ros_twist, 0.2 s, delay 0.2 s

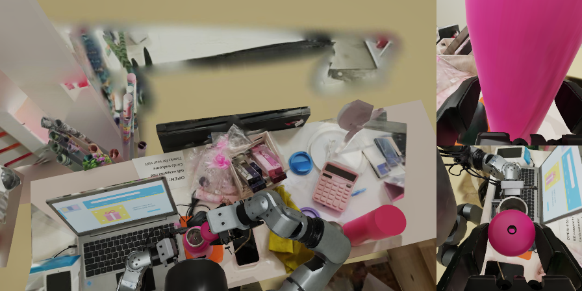R 194 -16 291, -18 74 -65, 97 23 -1, 49. L 188 22 138, 22 -97 -11, -98 -22 1, 74. Camera 67 -31 1123, 39 -3 -92, -9 -100 -1

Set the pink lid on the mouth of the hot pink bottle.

right_twist: {linear: {x: -0.006, y: 0.048, z: -0.003}, angular: {x: 0.00, y: 0.00, z: 0.00}}
right_gripper: {position: 0.006}
left_twist: {linear: {x: 0.000, y: 0.000, z: 0.000}, angular: {x: 0.00, y: 0.00, z: 0.00}}
left_gripper: {position: 0.034}
